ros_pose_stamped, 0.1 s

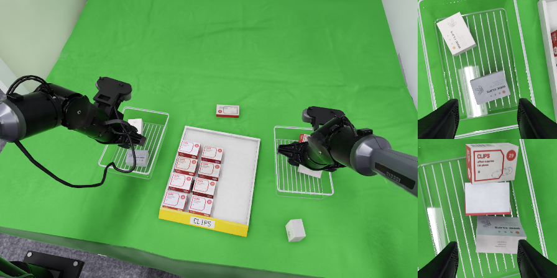R 353 -232 82, 33 -11 -94, -11 -99 8, 49. L 327 211 129, 34 -9 -94, -22 -97 1, 48. Camera 12 -38 689, 51 8 -85, 15 -99 0
right_pose: {position: {x: 0.3534, y: -0.2325, z: 0.0824}, orientation: {x: 0.983, y: -0.047, z: 0.169, w: 0.049}}
right_gripper: {position: 0.0491}
left_pose: {position: {x: 0.3266, y: 0.2114, z: 0.1288}, orientation: {x: 0.978, y: -0.110, z: 0.178, w: 0.025}}
left_gripper: {position: 0.0482}

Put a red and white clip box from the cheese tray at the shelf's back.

right_pose: {position: {x: 0.3623, y: -0.2342, z: 0.0872}, orientation: {x: 0.982, y: -0.049, z: 0.180, w: 0.042}}
right_gripper: {position: 0.0493}
left_pose: {position: {x: 0.3265, y: 0.2113, z: 0.1289}, orientation: {x: 0.977, y: -0.110, z: 0.178, w: 0.026}}
left_gripper: {position: 0.0492}
